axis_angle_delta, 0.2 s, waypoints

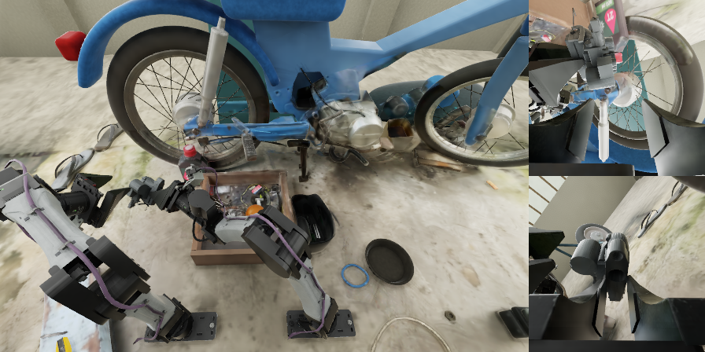R 338 305 226, 57 81 14, 61 -31 -73, 26. L 308 386 304, 68 -22 -70, 49 85 20, 63. Camera -91 -12 820, 64 -4 -76, -2 -100 3

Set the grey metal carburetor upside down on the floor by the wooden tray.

right position: 0.0 0.1 -0.5; rotation: -0.83 0.56 0.00 1.1; gripper: 0.0
left position: -3.2 2.1 -2.1; rotation: 0.60 0.70 -0.37 8.2; gripper: 6.3
